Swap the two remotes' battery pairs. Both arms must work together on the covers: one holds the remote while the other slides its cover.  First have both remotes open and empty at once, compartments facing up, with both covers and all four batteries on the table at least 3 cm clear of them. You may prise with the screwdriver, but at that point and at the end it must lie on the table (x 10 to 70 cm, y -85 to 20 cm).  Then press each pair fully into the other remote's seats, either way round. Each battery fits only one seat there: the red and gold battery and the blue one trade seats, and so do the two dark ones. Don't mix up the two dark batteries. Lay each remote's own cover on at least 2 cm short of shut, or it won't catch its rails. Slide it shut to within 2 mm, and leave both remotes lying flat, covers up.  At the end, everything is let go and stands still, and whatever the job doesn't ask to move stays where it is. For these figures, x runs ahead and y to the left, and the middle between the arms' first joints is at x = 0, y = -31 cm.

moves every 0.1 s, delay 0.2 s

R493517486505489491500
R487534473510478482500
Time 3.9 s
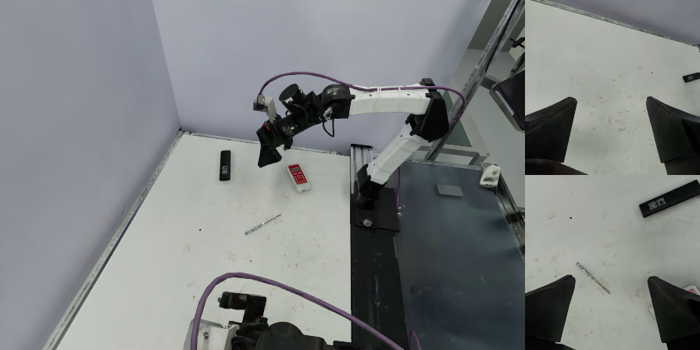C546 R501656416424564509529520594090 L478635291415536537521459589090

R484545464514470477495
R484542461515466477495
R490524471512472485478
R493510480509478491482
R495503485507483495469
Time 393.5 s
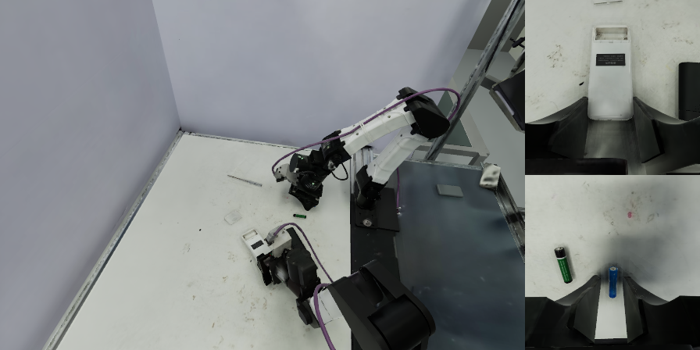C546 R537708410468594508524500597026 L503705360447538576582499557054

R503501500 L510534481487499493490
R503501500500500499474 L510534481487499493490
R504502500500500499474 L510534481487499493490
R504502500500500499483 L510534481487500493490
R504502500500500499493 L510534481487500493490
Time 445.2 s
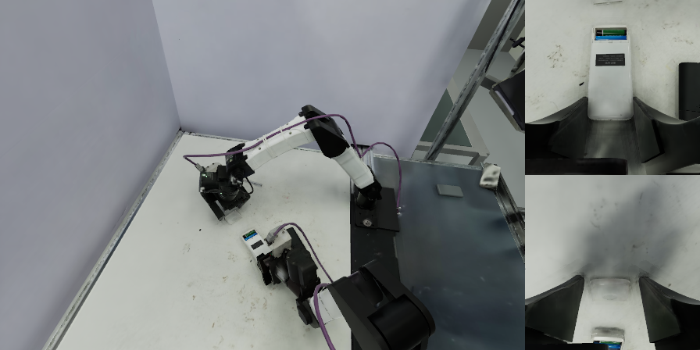C546 R472707402473590533576499565067 L503705360447538576582499557054

R501502501 L511534481487500493490
R501502500 L510534481487500493490
R501502500 L510534480487499493490
R501502500 L510534481487499493490
R501502500 L510534480487499493490
R501503500 L510534481487500493490
R501503500 L510534481487500493490
R501503499 L510534481487500493490
R502502499 L510534481487500493490
R501502499 L510534480487499493490
R501502500 L510534480487499493490
R501502500 L510534480487499493490
R501502500 L510534481487500493490
R501502500 L510534481487500493490
R501502500 L510534481487500493490
R501502500 L510534481487499493490
R501502500 L510534481487499493490
R502500499 L510534480487499493490
R502499498 L510534481487500493490
R502499498 L510534481487500493490
R502499499 L510534481487500493490
R502499499 L510534481487500493490
R502499499 L510534481487499493490
R502499499 L510534480487499493490
R502499499 L510534480487499493490
R502499499 L510534481487500493490
R502499499 L510534481487500493490
R502496499 L510534481487500493490
R503493498 L510534481487500493490
R503494498 L510534480487499493490
R503494498 L510534480487499493490
R502494498 L510534480487499493490
R502494498 L510534481487500493490
R503494498 L510534481487500493490
R502494498 L511534481487500493490
R502494498 L510534481487499493490
R502494498 L510534480487499493490
R502494498 L510534481487500493490
R502493498 L510534481487500493490
R501493498 L510534481487500493490
R501494498 L510534480487499493490
R501493498 L510534480487499493490
R501493498 L510534480487499493490
R501493498 L510534481487500493490
R501493498 L510534481487500493490
R501493498 L510534481487500493490
R501494498 L510534481487500493490
R501494499 L510534481487499493490
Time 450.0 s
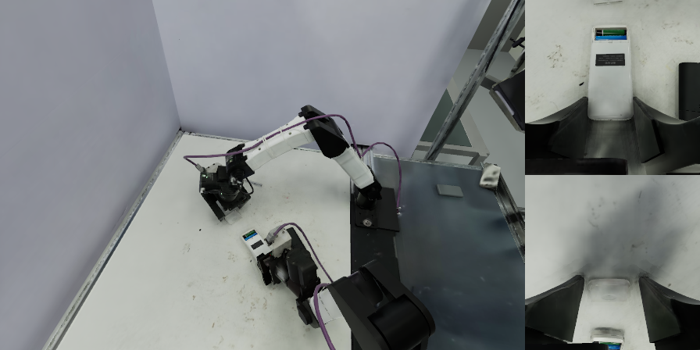C546 R472707402474591533577498564067 L503705360447538576582499557054

R500494499 L510534480487499493490
R500494499 L510534480487499493490
R500494499 L510534481487500493490
R500494499 L510534481487500493490
R500494499 L510534481487500493490
R500494499 L510534481487500493490
R499494500 L510534481487499493490
R498494500 L510534480487499493490
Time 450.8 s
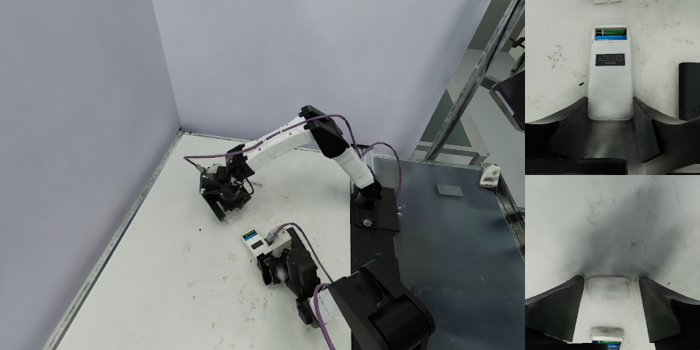C546 R473707402475591534576497564067 L503705360447538576582499557054

R497494500 L510534480487499493490
R495494500 L510534481487500493490
R495495500 L510534481487500493490
R495494500 L510534481487500493490
R494495500 L510534481487500493490
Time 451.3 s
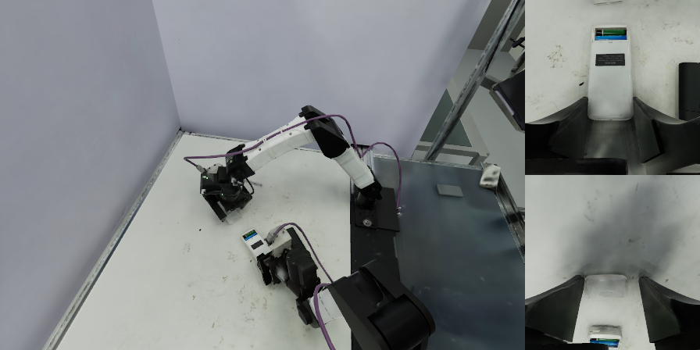C546 R474707401476591534576496564067 L503705360447538576582499557054

R494494500 L510534481487499493490
R494495500 L510534480487499493490
R495496500 L510534480487499493490
R494495500 L510534481487500493490
R494495500 L510534481487500493490
R495496500 L510534481487500493490
R494495500 L510534481487499493490
R494496500 L510534480487499493490
R494496500 L510534481487499493490
R494495500 L510534481487500493490
R494496500 L510534481487500493490
R494495500 L510534481487500493490
R494496500 L510534481487500493490
R494496500 L510534481487499493490
R494495500 L510534480487499493490
R494496500 L510534480487499493490
R494496500 L510534481487500493490
R494496500 L510534481487500493490
R494496500 L511534481487500493490
R494495500 L510534481487500493490
R494496500 L510534480487499493490
R495496500 L510534480487499493490
R495496500 L510534481487499493490
R496496500 L510534481487500493490
R496496500 L510534481487500493490
R496496500 L511534481487500493490
R496496500 L510534481487500493490
R496496500 L510534481487499493490
R496496500 L510534481487499493490
R496497500500500501500 L510534480487499493490
R496496500 L510534481487500493490
R496497500 L510534481487500493490
R495497500 L510534481487500493490
R496497500 L510534481487500493490
R496497500 L510534480487499493490
R496498500 L510534480487499493490
R496498500 L510534480487499493490
R496498501 L510534481487500493490
R496498500 L510534481487500493490
R496498500 L510534481487500493490
R496498500 L510534481487499493490
R496498500 L510534480487499493490
R496498500 L510534480487499493490
R497499500 L510534481487500493490
L510534481487500493490
R500502501 L510534481487500493490
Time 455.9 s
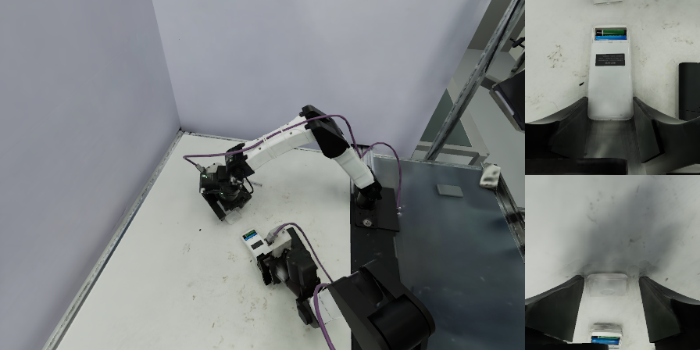C546 R473705401475591534576497564067 L503705360447538576582499557054

R500502501 L510534481487500493490
R500502501 L510534481487499493490
R500502501 L510534480487499493490
R500502501 L510534480487499493490
R500502501 L510534481487500493490
R500502501 L510534481487500493490
R500502501 L510534481487500493490
R501503501 L510534481487500493490
R501503501 L510534480487499493490
R500504502 L510534480487499493490
R500505502500500498500 L510534480487499493490
R500508503 L510534481487500493490
R501511503500500497500 L510534481487500493490
R503516502500500496500 L510534481487500493490
R504519501501500495500 L510534480487499493490
R504519501500501495500 L510534480487499493490
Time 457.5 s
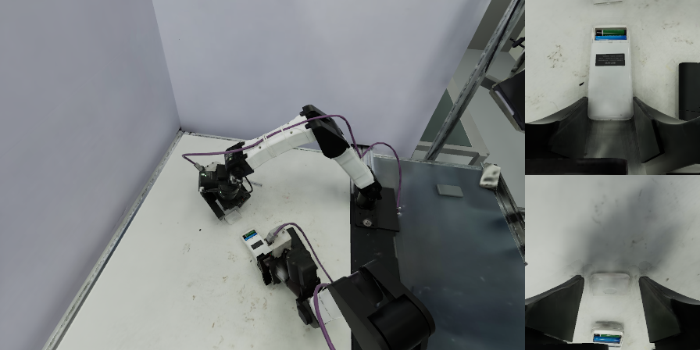C546 R472705401474591534576498565067 L503705360447538576582499557054

R504518502500501495500 L510534480487499493490
R504516503500501496500 L510534481487500493490
R504514502500501497500 L510534481487500493490
R503514501500501497500 L511534481487500493490
R503514501500501497500 L510534481487500493490
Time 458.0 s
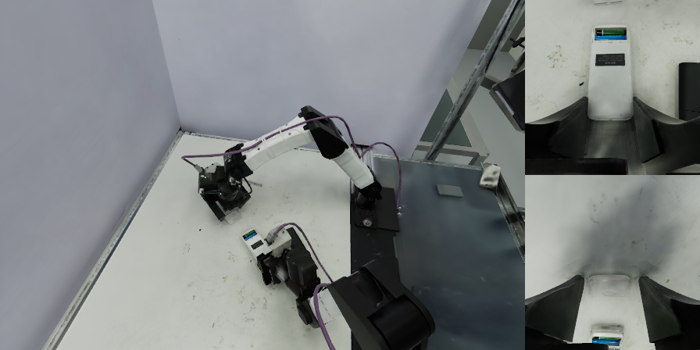C546 R472706401476591534576496565067 L503705360447538576582499557054

R503514501500501497500 L510534480487499493490
R503514502500501497500 L510534481487499493490
R503514502500501497500 L510534480487499493490
R503513501500501497500 L510534481487500493490
R503511501 L510534481487500493490
R503510501 L510534481487500493490
R502510501 L510534481487499493490
R502510501 L510534480487499493490
R502510501 L510534480487499493490
R502510501 L510534481487500493490
R503510501 L510534481487500493490
R500500500500500500500 L510534481487500493490
L510534481487499493490
L510534480487499493490
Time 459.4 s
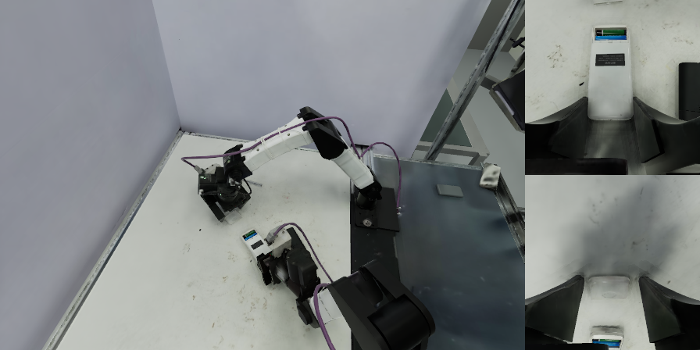C546 R472707401476591534576496565067 L503705360447538576582499557054

L510534480487499493490
R499500501 L510534481487500493490
R499500502 L510534481487500493490
R499500501 L511534481487500493490
L510534481487499493490
L510534481487499493490
L510534481487499493490
L510534481487500493490
L510534481487500493490
L510534481487500493490
L510534481487500493490
L510534481487499493490
L510534480487499493490
R500500502 L510534480487499493490
R499500502 L510534481487500493490
L510534481487500493490
L511534481487500493490
L510534480487499493490
L510534480487499493490
L510534481487500493490
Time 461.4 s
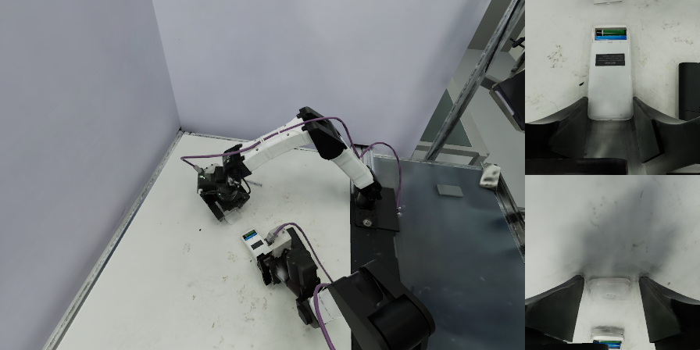C546 R472707402476591534576496565067 L503705360447538576582499557054

L510534481487500493490
L510534481487500493490
L510534481487499493490
R500500500500501500471 L510534480487499493490
R500500500500501500471 L510534480487499493490
R500500500500501500478 L510534481487500493490
R501502500500501500495 L510534481487500493490
R501502500 L511534481487500493490
L510534481487500493490
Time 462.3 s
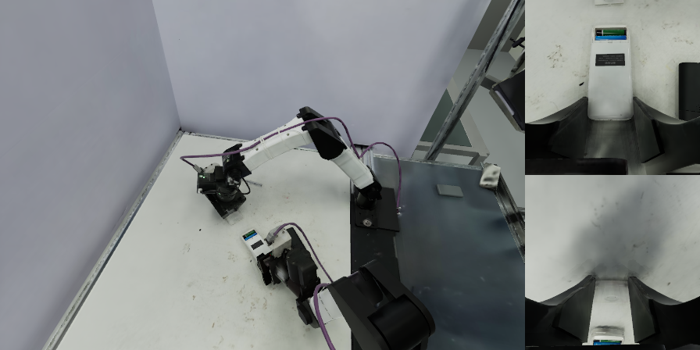C546 R472707402476591534576496565039 L503705360447538576582499557054

L510534480487499493490
L510534480487499493490
L510534480487499493490
L510534481487500493490
L510534481487500493490
L510534481487500493490
L510534481487499493490
L510534480487499493490
L510534480487499493490
L510534481487500493490
L510534481487500493490
L511534481487500493490
L510534481487500493490
L510534480487499493490
L510534480487499493490
R501501500500500500526 L510534480487499493490
R500500500500499500526 L510534481487500493490
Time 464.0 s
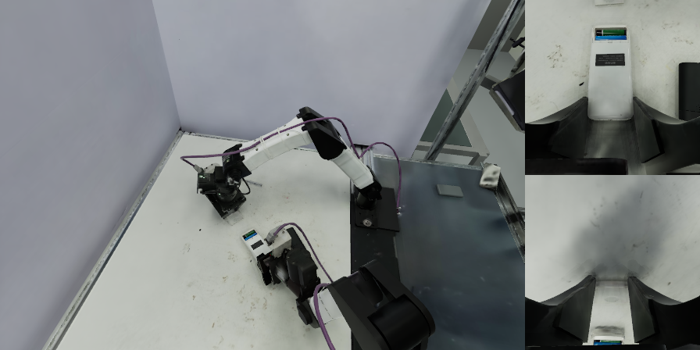C546 R472707402476591534576496565039 L503705360447538576582499557054

R500500500500500500519 L510534481487500493490
L510534481487500493490
L510534481487499493490
L510534480487499493490
L510534480487499493490
R502500497 L510534481487500493490
R504500495 L510534481487500493490
R504500495 L510534481487500493490
R504500496 L510534481487500493490
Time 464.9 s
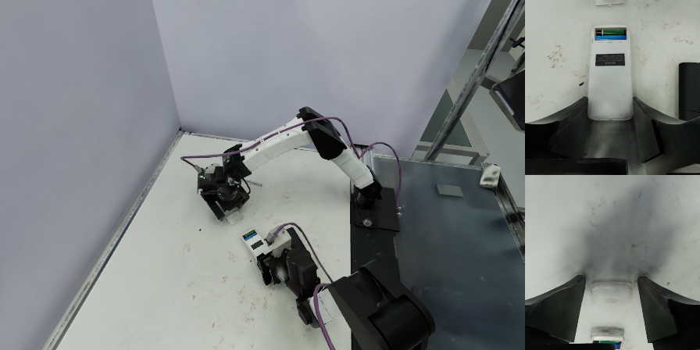C546 R472707402476591534577496564064 L503705360447538576582499557054

R504500497 L510534480487499493490
R504500497 L510534480487499493490
R504500497 L510534480487499493490
R503500497 L510534481487500493490
R504500498 L510534481487500493490
R504500497 L511534481487500493490
R503497496499499501500 L510534480487499493490
R503493496499499503500 L510534480487499493490
R503490495498498504500 L510534481487500493490
R503487494498498505500 L511534481487500493490
R503487494498498503500 L510534481487500493490
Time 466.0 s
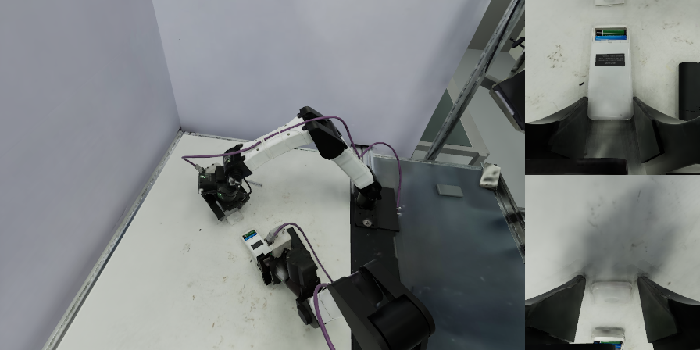C546 R472707402474590534577498564064 L503705360447538576582499557054

R503487494498498502500 L510534481487499493490
R502487494498498502500 L510534480487499493490
R502487494498498502500 L510534480487499493490
R502487494498498502500 L510534481487500493490
R502486494498498502500 L510534481487500493490
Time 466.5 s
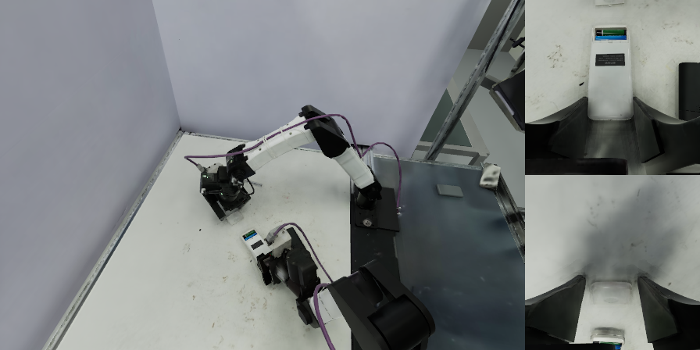C546 R472707402473590534577499563064 L503705360447538576582499557054

R502486494 L511534481487500493490
R501487494 L510534481487500493490
R500487495 L510534480487499493490
R500487495 L510534481487499493490
R500487495 L510534480487499493490
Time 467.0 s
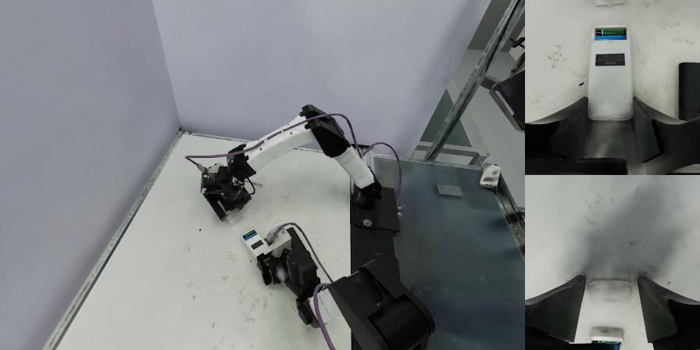C546 R473707402474591533577499564064 L503705360447538576582499557054

R499487495 L510534481487500493490
R499487495 L510534481487500493490
R499487495 L510534481487500493490
R499488496 L510534480487499493490
R499489496 L510534480487499493490
R499489496 L510534481487499493490
R499489496 L510534481487500493490
R499489496 L510534481487500493490
R499489496 L510534481487500493490
R499489496 L510534481487499493490
R499489496 L510534480487499493490
R499490496 L510534480487499493490
R499493497 L510534481487500493490
R500497499 L510534481487500493490
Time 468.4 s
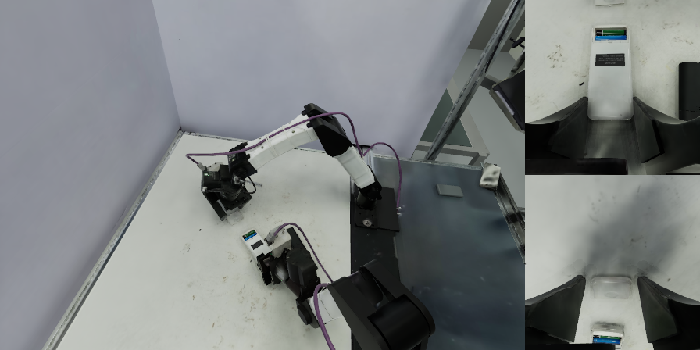C546 R473704401471590532577502564064 L503705360447538576582499557054

R501503501501500498500 L511534481487500493490
R502507501 L510534480487499493490
R501508501501500497500 L510534480487499493490
R501511501501500497500 L510534481487500493490
R502513502501500496500 L511534481487500493490
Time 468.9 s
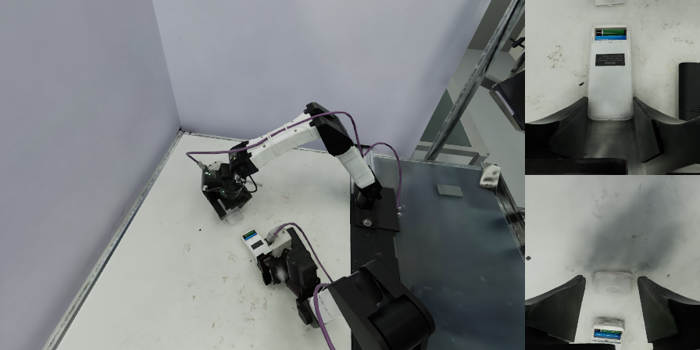C546 R473704400471590532576502565064 L503705360447538576582499557054

R501514502501500496500 L511534481487500493490
R502517502501500496500 L510534480487499493490
R502520502501500495500 L510534481487499493490
R502521502501500495500 L510534481487500493490
R503524502501500494500 L510534481487500493490
R503527502502500493500 L510534481487500493490
R504528502502500493500 L510534481487499493490
R503526502501500494500 L510534480487499493490
R502521502501500495500 L510534480487499493490
